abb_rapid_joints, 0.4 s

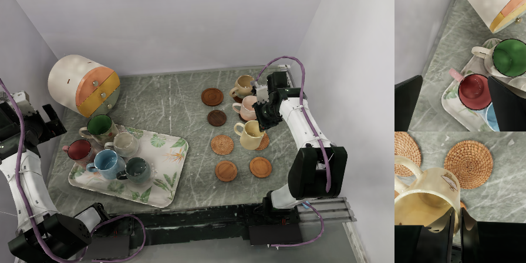R joints -2 86 71 -56 -6 -17, 302 -307 146, 33 10 -94, 26 -96 -1, 6. L joints 31 64 65 -38 7 6, 283 455 258, 75 30 -59, 37 -93 0, 91. Camera -140 -40 909, 50 -2 -87, -7 -100 -2
T_ROB_R: MoveAbsJ [-2.0,86.3,71.0,-55.9,-6.4,-16.7], vmax, fine, tool0;
T_ROB_R: g_MoveTo 6.2;
T_ROB_L: MoveAbsJ [30.9,63.6,65.1,-38.3,7.1,6.4], vmax, fine, tool0;
T_ROB_L: g_MoveTo 90.9;

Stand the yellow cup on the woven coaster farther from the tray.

T_ROB_R: MoveAbsJ [-9.2,89.6,69.8,-47.6,-6.3,-14.4], vmax, fine, tool0;
T_ROB_R: g_MoveTo 0.0;
T_ROB_L: g_MoveTo 91.3;
